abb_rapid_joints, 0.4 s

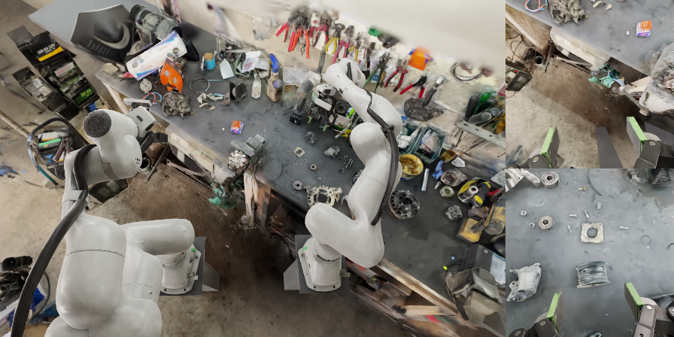R joints 142 -72 -125 -56 -29 77 -138, 616 -356 89, -51 35 -78, 57 82 0, 81. L joints 5 -62 5 -161 1 126 9, 347 352 390, 45 0 -89, -1 -100 0, 88. Camera -198 -9 1207, 46 -1 -89, -2 -100 0
T_ROB_R: MoveAbsJ [142.0,-72.2,-124.6,-55.7,-29.4,76.5,-137.9], vmax, fine, tool0;
T_ROB_R: g_MoveTo 80.6;
T_ROB_L: MoveAbsJ [4.6,-62.3,5.0,-161.2,1.2,125.5,9.3], vmax, fine, tool0;
T_ROB_L: g_MoveTo 87.6;

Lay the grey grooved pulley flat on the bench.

T_ROB_R: MoveAbsJ [138.0,-72.2,-124.1,-65.5,-30.7,83.5,-135.8], vmax, fine, tool0;
